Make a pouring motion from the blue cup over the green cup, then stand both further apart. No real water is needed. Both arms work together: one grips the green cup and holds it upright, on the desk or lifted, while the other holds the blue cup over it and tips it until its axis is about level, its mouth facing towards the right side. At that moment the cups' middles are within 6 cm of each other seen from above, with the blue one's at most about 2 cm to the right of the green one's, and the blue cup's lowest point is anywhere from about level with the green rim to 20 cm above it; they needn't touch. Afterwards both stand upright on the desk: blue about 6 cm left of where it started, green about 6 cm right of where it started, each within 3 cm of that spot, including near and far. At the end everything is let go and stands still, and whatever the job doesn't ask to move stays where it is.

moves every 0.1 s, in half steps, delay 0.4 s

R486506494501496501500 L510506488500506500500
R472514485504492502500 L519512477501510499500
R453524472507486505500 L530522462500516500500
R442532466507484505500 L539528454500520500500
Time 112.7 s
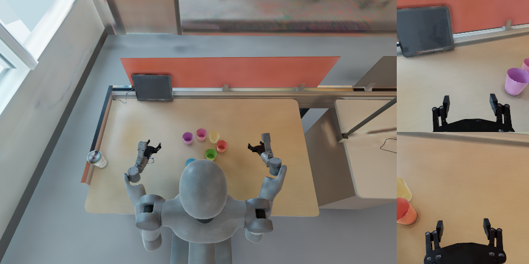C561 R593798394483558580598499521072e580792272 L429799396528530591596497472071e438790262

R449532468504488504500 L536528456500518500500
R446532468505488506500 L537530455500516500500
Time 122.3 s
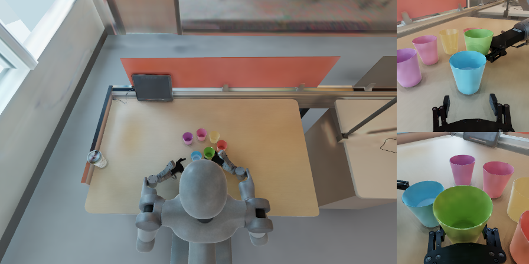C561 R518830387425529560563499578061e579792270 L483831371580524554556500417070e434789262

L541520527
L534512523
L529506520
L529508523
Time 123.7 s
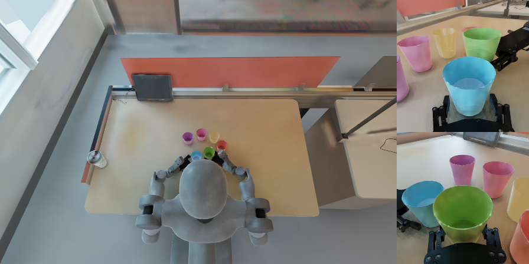C561 R518830387425529560563499578061e579792270 L496836380581524553555499416070e440793272

L503500503501500501460
L499500501500500500460
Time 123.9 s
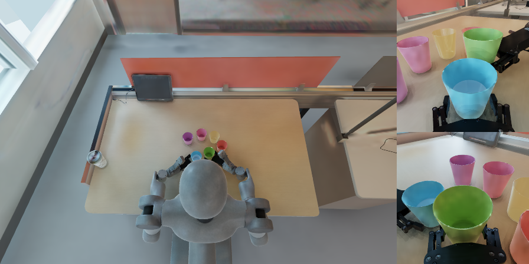C561 R518830387425529560563499578061e579792270 L498836381581524553555499416070e440793273

L500500500500500500460
L499500501500500500460
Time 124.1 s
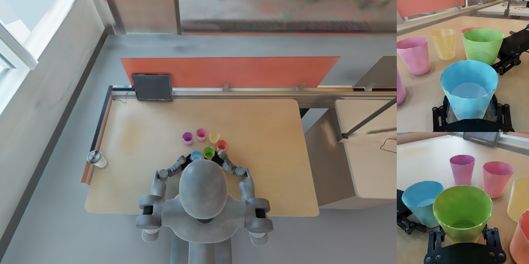C561 R518830387425529560563499578061e579792270 L499836381581524553555499416070e440793273

L499500501500500500460
hold
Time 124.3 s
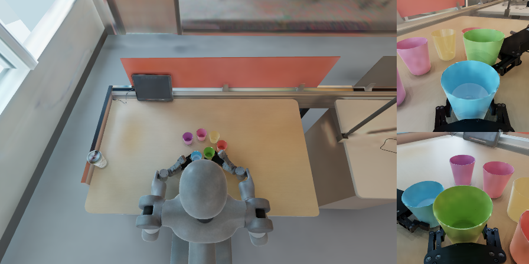C561 R518830387425529560563499578061e579792270 L499836382581524553555500416061e440793274

hold
hold
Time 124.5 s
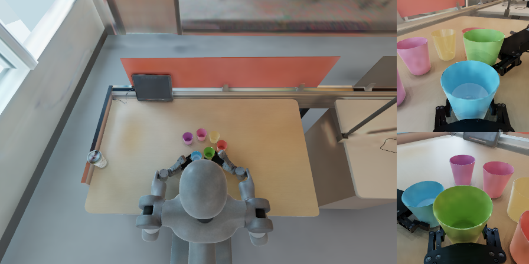C561 R518830387425529560563499578061e579792270 L499836382581524553555500416061e440793274

hold
L500488500
L500476503
L501452504501496501490
L500438506500492500490
L498430507501484501490
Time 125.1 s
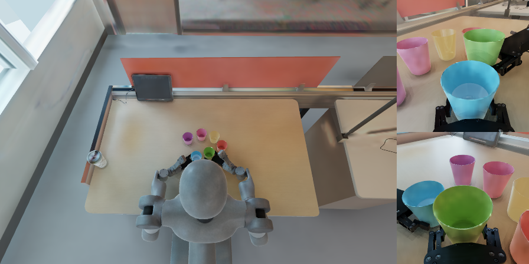C561 R518830387425529560563499578061e579792270 L499836382581524553555499416061e440793274

L497428508504476504490
L500432506506476513490
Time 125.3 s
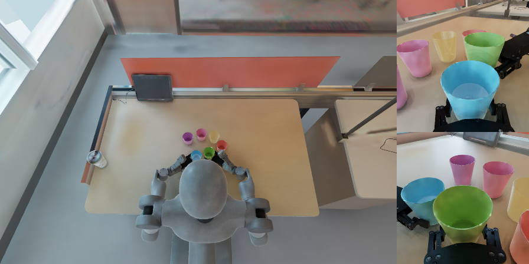C561 R518830387425529560563499578061e579792270 L499833382581524553555499417061e439792273

L498436504509478522490e498490459
L501442504512480527490e490490471
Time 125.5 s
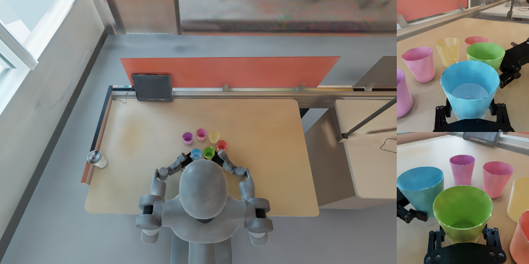C561 R518830387425529560563499578061e579792270 L499827383579525556558500419061e440792270

L501452501513484532490
R492498497500494500490 L503456503514486530490
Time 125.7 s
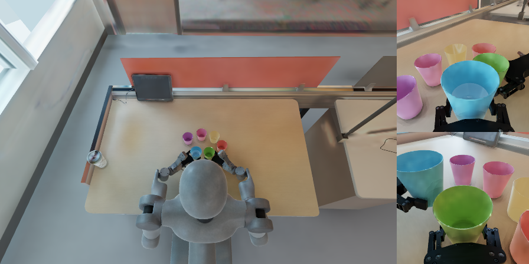C561 R518830387425529560563499578061e579792270 L498820384572527564565503424061e441792265

R483494496500488500490 L500458506514486530490
R479494498500486500490 L501462507514486530490
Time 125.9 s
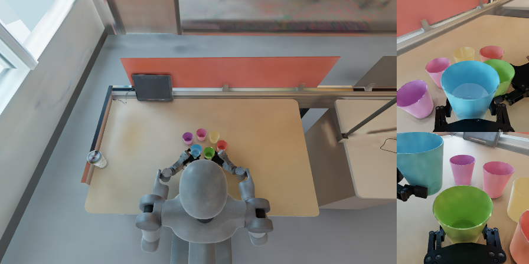C561 R518830387425529560563499578061e579792270 L497815385564531570571512431061e441791261

R479498500500486500490 L502464509514488530490
R477500499500486500490 L505470509514490530490e488502516
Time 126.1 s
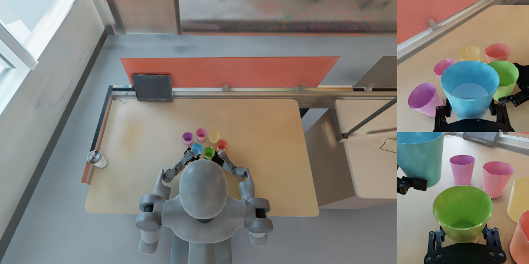C561 R518830387425529559562499579061e579792270 L497811386555536575573524436061e441790260

R477500499500486500490 L504472510517492530490e486504521
R480500499501488501490 L507478507517494533490
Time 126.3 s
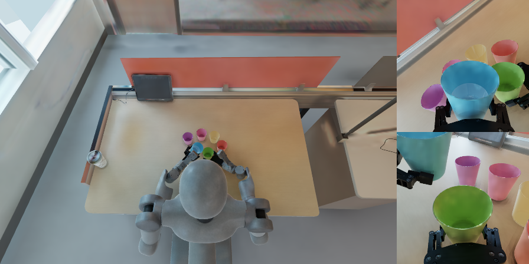C561 R515830386422529556558500581061e579792272 L496808387546538580573536441061e441790259

R483502499503488500490 L507482505514494533490
R487502498501490499490 L510484502514496533490
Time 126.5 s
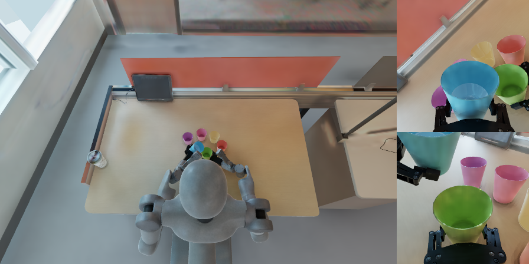C561 R513830386419529552554500584061e580792274 L496805388538540584570547446061e441790260

R492502500500494500490 L508488500514498533490
L511492498513500535490
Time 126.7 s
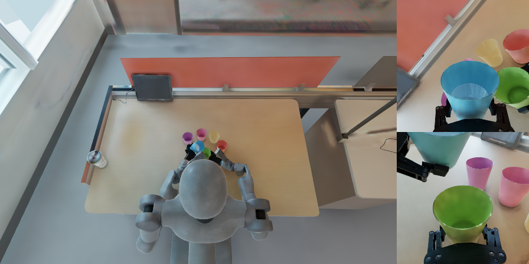C561 R511830386417529548550500587061e580792277 L495803389530539587565558451061e439791262

R500502500 L511492498511500536490
R501500499 L514492498508502536490
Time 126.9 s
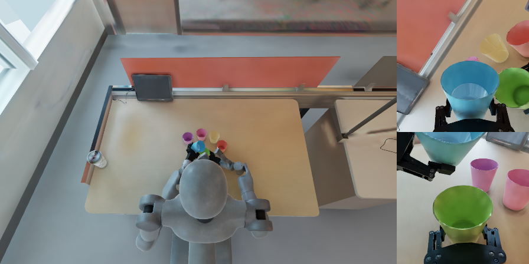C561 R509830385415529544546500589061e580792279 L496802389523538590559568456061e439791264

R501500499 L514492498508502536490
R504500499 L513490499510502537490
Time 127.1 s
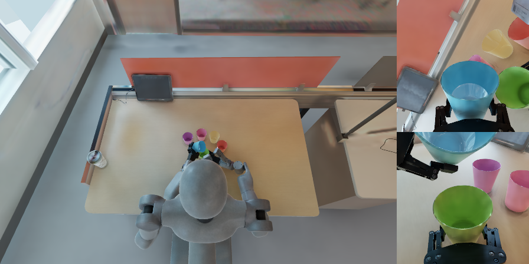C561 R509830385415529543545500589061e580792280 L496801389518536592550577460061e438791266

R504500499 L516492499510502537490
L513490499510502537490e512504522
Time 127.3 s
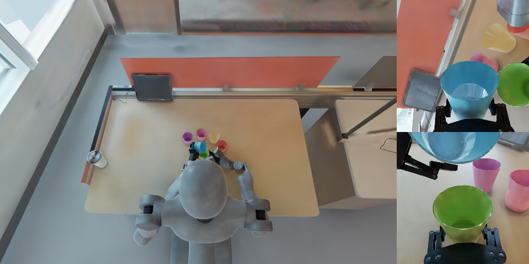C561 R509830385414529543545500589061e580792280 L497801389512535593539584463061e437791269

L513490499510502534490e521506508
L511496498506500527490
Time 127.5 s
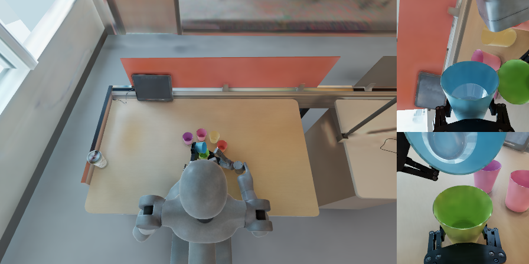C561 R508830385414529543545500590061e580792280 L498800389508534594527590465061e435792273

L510498496505500523490
L506496500504500513490
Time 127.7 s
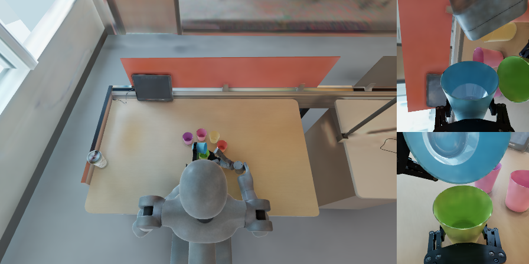C561 R509830385414529543544500590061e580792280 L498799389504531595513594469061e435792277

L506498500e512502489
L503496500e510502488
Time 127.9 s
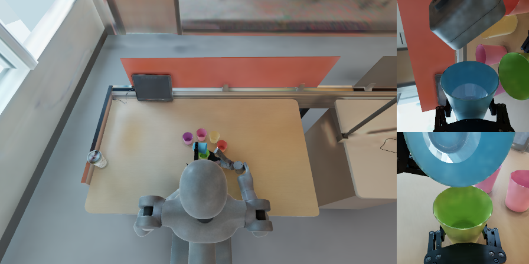C561 R509830385414529543544500590061e580792280 L499799389500529596501596471061e437792278

hold
hold
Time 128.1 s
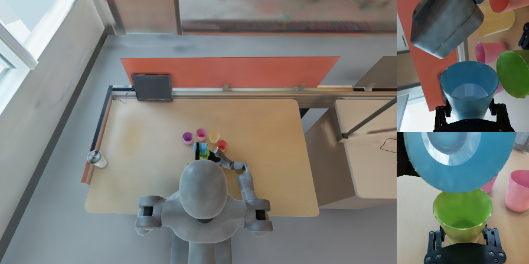C561 R509830385414529543544500590061e580792280 L500799388498527596494596473061e438792279

hold
hold
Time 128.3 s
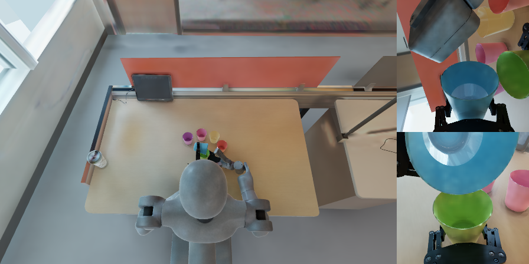C561 R509830385414529543545500590061e580792280 L500799388498527596493596473061e438793278

L499498501499500490490
L496500501497500479490
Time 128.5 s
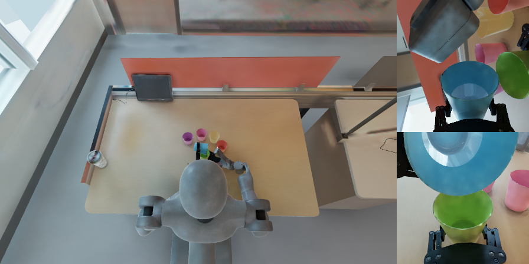C561 R509830385414529543545500590061e580792280 L500799388498527596493596473061e439793278

L493504501494500470490
L490506501492500467490e509500462
L489504502492498464490e513498458
L487506501490498463490
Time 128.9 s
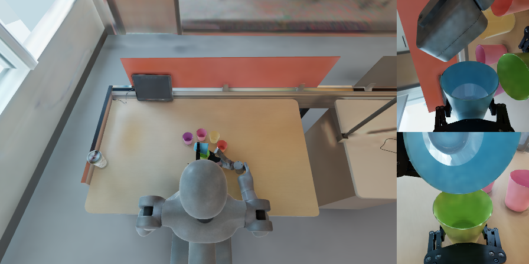C561 R509830385414529543545500590061e580792280 L500799388500528596499596472061e439793277

L487504501492500464490
L487504501492498464490
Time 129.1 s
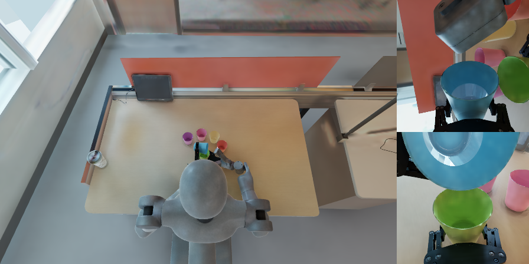C561 R509830385414529543545500590061e580792280 L500799389503530595509595470061e438792275

L489504502490498463490
L489504502490500463490
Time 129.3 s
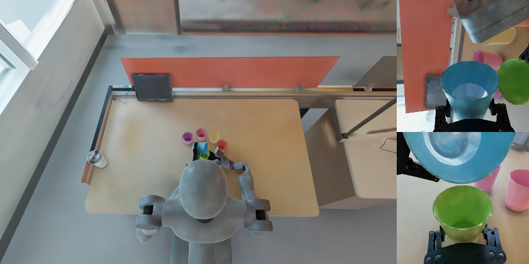C561 R509830385414529543545500590061e580792280 L499800389507533594522592466061e440792271

L489504502490500463490
L490504501489500464490
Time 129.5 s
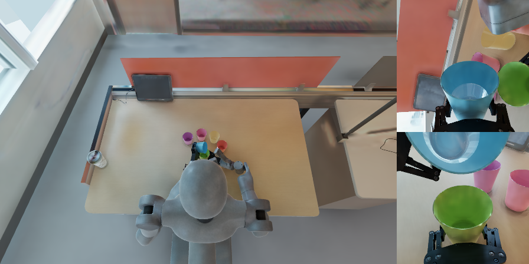C561 R509830385414529543545500590061e580792280 L498800389512534593534587464061e440792268

R504500499 L489502499487502465490e495496488
R510500499 L489504497487506465490e486496491
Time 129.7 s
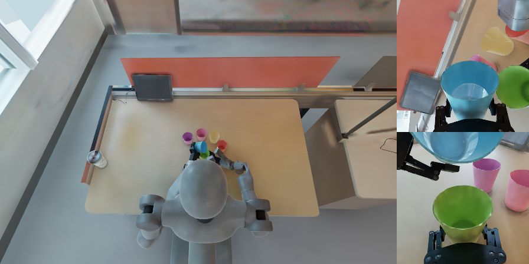C561 R509830385414529543545500590061e580792280 L498801389517536592546580460061e441792265

R518500499501504499490 L483506494487508468490
R523498498501508499490 L478508491486508467490
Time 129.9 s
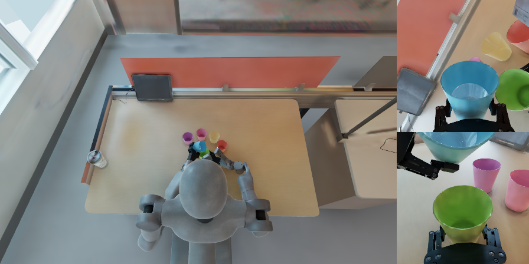C561 R509830385414529543545500590061e580792280 L497801389522537590556571457061e442791263

R529500496500510500490 L472510487486510467490
R533500494500510500490 L468514486486510470490
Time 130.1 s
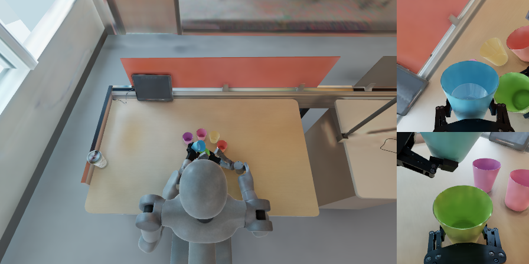C561 R509830385414529543545500590061e581792280 L496801389529538588564561453061e442791261

R537500496499512499490 L465520483486512470490
R540500496499512499490 L464522481487514468490
